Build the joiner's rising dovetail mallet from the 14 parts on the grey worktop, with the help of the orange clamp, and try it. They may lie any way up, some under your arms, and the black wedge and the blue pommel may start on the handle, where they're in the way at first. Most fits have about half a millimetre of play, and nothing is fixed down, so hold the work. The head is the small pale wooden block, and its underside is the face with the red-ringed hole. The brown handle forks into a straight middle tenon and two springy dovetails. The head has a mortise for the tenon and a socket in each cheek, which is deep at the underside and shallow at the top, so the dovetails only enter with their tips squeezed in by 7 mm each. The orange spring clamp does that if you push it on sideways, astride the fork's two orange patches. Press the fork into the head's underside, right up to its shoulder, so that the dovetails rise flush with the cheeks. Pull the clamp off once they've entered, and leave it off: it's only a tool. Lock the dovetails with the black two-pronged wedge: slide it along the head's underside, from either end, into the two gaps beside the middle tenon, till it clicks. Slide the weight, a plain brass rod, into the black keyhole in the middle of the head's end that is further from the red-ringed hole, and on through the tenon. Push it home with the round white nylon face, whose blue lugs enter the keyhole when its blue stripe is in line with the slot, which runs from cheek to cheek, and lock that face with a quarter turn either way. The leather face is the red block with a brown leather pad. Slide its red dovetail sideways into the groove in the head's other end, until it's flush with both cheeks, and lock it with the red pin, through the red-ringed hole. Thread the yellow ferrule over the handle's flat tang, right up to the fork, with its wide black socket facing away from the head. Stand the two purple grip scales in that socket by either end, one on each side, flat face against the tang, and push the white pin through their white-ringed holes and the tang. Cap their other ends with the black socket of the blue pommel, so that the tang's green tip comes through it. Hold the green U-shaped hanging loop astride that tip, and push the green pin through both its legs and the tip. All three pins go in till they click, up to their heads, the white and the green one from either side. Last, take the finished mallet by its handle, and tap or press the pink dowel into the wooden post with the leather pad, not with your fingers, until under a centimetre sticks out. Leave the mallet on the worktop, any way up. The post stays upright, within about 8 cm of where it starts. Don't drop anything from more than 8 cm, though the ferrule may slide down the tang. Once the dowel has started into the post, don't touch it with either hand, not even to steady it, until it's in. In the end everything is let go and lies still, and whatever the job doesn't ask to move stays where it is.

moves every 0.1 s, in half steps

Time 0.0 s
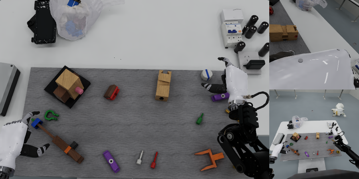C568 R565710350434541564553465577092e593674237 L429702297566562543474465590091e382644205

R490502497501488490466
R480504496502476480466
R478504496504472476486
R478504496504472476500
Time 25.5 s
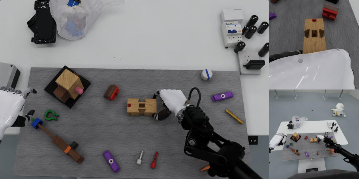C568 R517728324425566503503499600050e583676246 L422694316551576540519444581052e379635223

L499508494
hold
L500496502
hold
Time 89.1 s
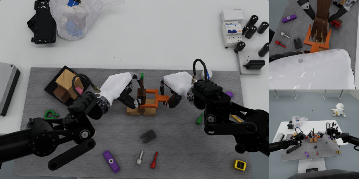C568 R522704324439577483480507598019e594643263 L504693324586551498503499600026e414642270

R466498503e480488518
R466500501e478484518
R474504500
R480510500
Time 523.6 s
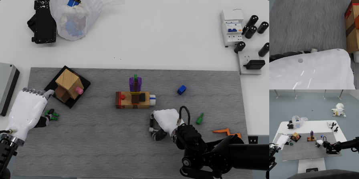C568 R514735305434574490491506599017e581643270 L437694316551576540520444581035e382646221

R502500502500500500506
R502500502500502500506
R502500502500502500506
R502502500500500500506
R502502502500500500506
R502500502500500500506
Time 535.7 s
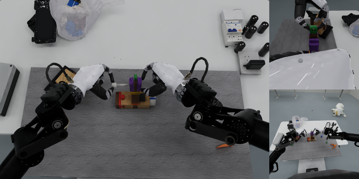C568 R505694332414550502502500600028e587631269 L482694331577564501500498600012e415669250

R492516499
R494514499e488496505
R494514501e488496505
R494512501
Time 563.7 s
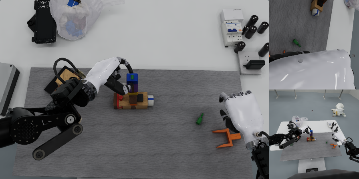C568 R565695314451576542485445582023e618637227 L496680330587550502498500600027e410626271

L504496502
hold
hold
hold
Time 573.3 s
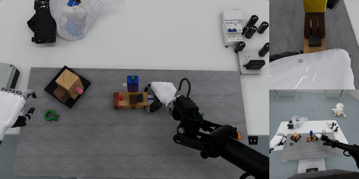C568 R509729331424565501501500600050e580661262 L422694316551576540519444581029e379631228

R500500500500500500460
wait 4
R501494492
R503488486
R504490480500502500490
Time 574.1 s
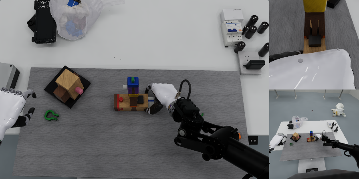C568 R510728328424565501502500600050e581661262 L422694316551576540519444581029e379631228

R504494480
R504498480
R503498486500502502490
R503496488
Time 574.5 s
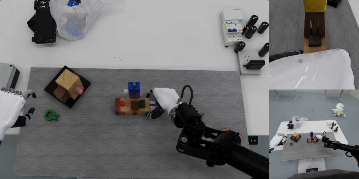C568 R511728324424565502503501600050e584661260 L422694316551576540519444581029e379631228

R501496488e508488503
R501502494e503488506
R500506502
R498504504
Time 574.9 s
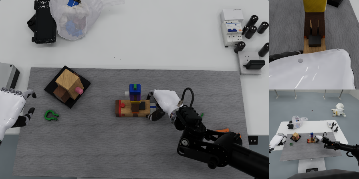C568 R511729323424565502503500600050e585660260 L422694316551576540519444581029e379631228

hold
hold
hold
R500500500500502500519
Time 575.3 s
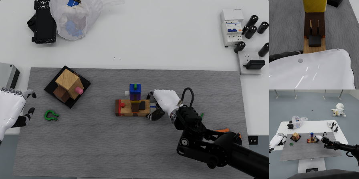C568 R511729324424565503503500600050e584660261 L422694316551576540519444581029e379631228

R500500500500502500519
R500500500500502500516
R500500498500500500505
hold
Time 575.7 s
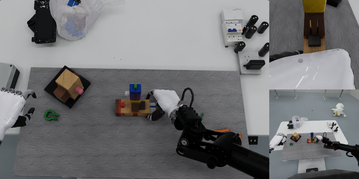C568 R511729324424565503504500600058e585659260 L422694316551576540519444581029e379631228

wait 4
R514474501
R526448500
R540442502506492495463
R548450500509484489463
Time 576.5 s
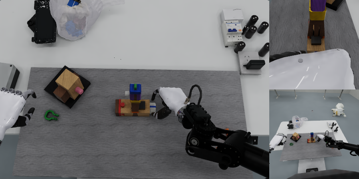C568 R517720323425566501500498600033e591654260 L422694316551576540519444581029e379631228

R552472497510476483485e540446496
R552490493512470481500e534450497
R551502491512470479500
R551504491510470479500
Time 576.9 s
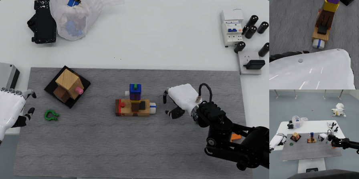C568 R527719321436576492478492597024e598646258 L422694316551576540519444581029e379631228

R547506492510470481500
R550506493512470481500
R551508491510470479500
R552508493510470479500
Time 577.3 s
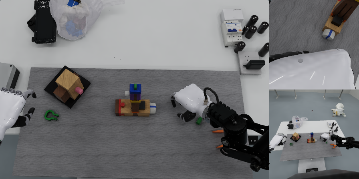C568 R536720319450585485455489588024e602641256 L422694316551576540519444581029e379631228

R550508493512470479500
R550508493510472479500
R548508494510472479500
R548506496512470479500
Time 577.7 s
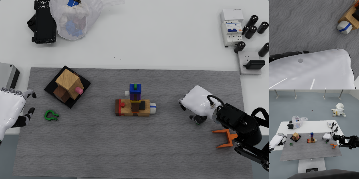C568 R546722317467593483434491575024e604637254 L422694316551576540519444581029e379631228

R530504497507482489500
R526502498505486489500
R528504495505482487500
R528502497505482487500
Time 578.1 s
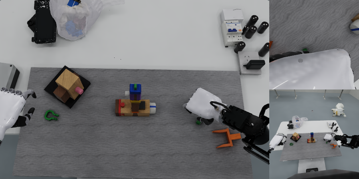C568 R551723315478596483424494565024e605635254 L422694316551576540519444581029e379631228

R518500500505490493500
R514500501504492496500
R516504499503490494500
R518502498503490492500
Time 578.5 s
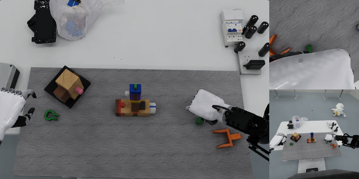C568 R554724315483597484419496559024e606634253 L422694316551576540519444581029e379631228

R516500499503492492500
R514500501503492494500
R514502499503490494500
R510500501504494496500
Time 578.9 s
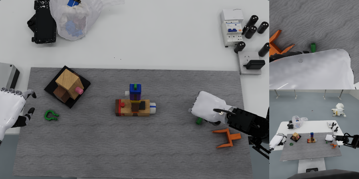C568 R557724314489598485416499554024e606633253 L422694316551576540519444581030e379631228

R504500502
hold
hold
hold
R500516500
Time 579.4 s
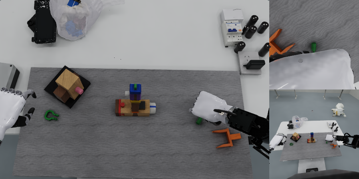C568 R557724315489598486416498554024e606633253 L422694316551576540519444581030e379631228

R500528498
R498532496
R498520498
R498516498
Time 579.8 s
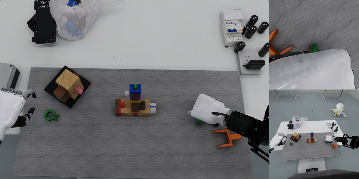C568 R557729314489598486416498554024e605636254 L422694316551576540519444581030e379631228

R498516500
R498516498
R498516500
R500512500
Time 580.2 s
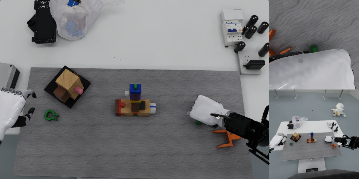C568 R557732314489598486416498554024e604638254 L422694316551576540519444581030e379631228

R498510498
R498512500
R498508500498500500493
R500504500498500500493
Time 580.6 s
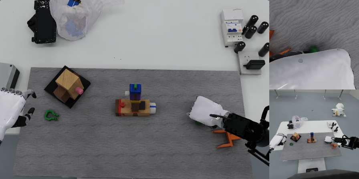C568 R557734314489598485416499554021e604639255 L422694316551576540519444581030e379631228

hold
hold
hold
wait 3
R500500500500500500484
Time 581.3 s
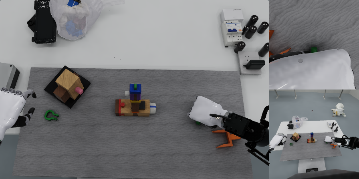C568 R557734314489598485416499554016e604639255 L422694316551576540519444581030e379631228

R500502500500500500484
R500500500500500500491
R500500500500500500491
R500500500500500500491
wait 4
R500472500
R500442500
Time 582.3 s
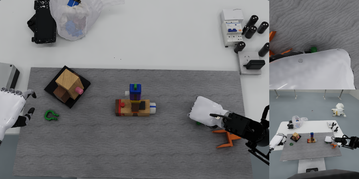C568 R557731313489598484416499554013e604638255 L422694316551576540519444581030e379631228

R493442531502512500491
R485458558502524500491
R481472556502520502491
R479484560502522502491
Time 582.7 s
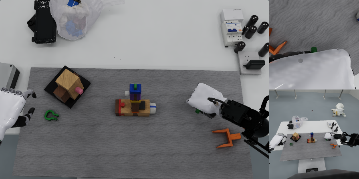C568 R555724322487598486424499565013e602635257 L422694316551576540519444581030e379631228

R480492568500528500491
R479494556502522500491
R479498556502524500491
R480502562500528500491
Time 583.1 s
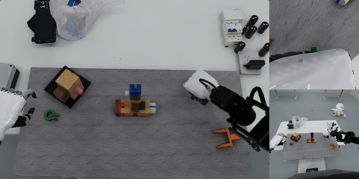C568 R552723333485598489436499577013e596638262 L422694316551576540519444581030e379631228

R479500554500522500491
R482506544502518500491
R485512538502516500491
R487516529500514500491
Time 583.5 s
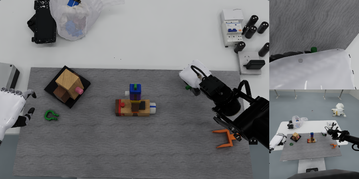C568 R548725343483598491449499586013e587642267 L422694316551576540519444581030e379631228

R490512525500512500491
R495514514500506500491
R498514504
R500516500
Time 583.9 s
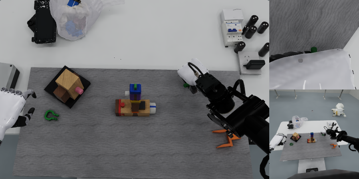C568 R547728346483598492453499588013e583645268 L422694316551576540519444581030e379631228

R498514502
R500516502
R500516500
R500512500
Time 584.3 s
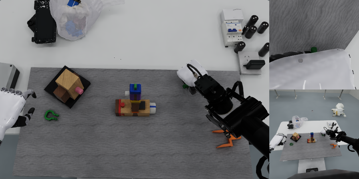C568 R547731346483598492453499588013e582647268 L422694316551576540519444581030e379631228

R500504500
hold
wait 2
R502506500
R500512500
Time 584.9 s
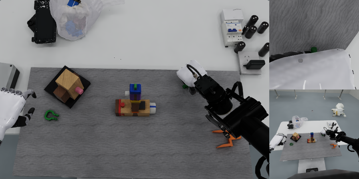C568 R547732346483598492453499588013e581647268 L422694316551576540519444581030e379631228

R500516500
R498516500500498498491
R500510500500498498515
R500504500500498500515
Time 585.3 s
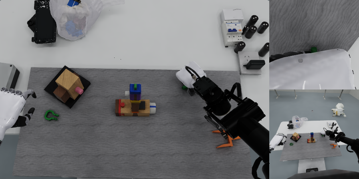C568 R547734346483598492452499588015e580649268 L422694316551576540519444581030e379631228

R500500500500500500511
hold
hold
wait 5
R502474502
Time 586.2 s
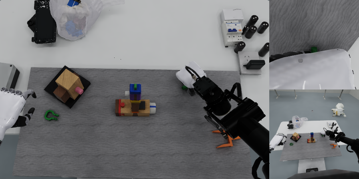C568 R547733345484598491452500588019e580648269 L422694316551576540519444581030e379631228

R504448504
R505434508505500493500
R501438506509500487500
R492462501512498479500
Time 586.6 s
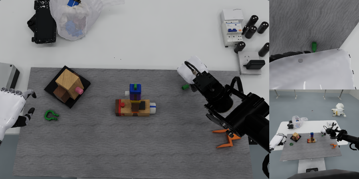C568 R548722346491599495452499588019e583642269 L422694316551576540519444581030e379631228

R492480499516500472500
R485496493515498470500
R481498494517498470500
R481502492517498470500
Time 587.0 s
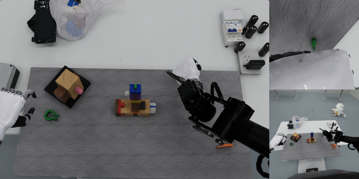C568 R546720346513599508453499588019e579642271 L422694316551576540519444581030e379631228

R479504490515498470500
R481506488515500470500
R481506488516500472500
R483508488516500472500
